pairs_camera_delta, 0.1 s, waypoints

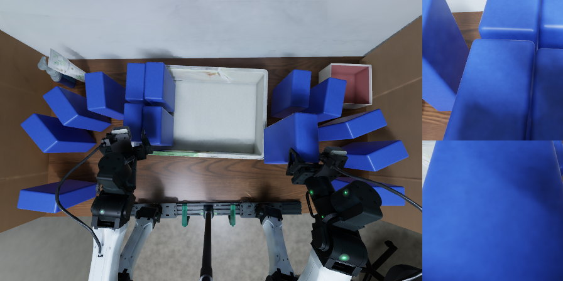R 274 36 509, -3 -76 65, 99 6 11, 67. L -276 -19 571, -24 -77 59, 97 -15 19, 93. Camera 867, 0 -6 -100

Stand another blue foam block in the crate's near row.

R: position x=-35 y=-35 z=-17 rotation rx=+2.0 ry=+0.5 rz=+4.0 grip=-12 | L: position x=-51 y=+2 z=-11 rotation rx=+1.0 ry=+1.9 rz=-1.0 grip=+1
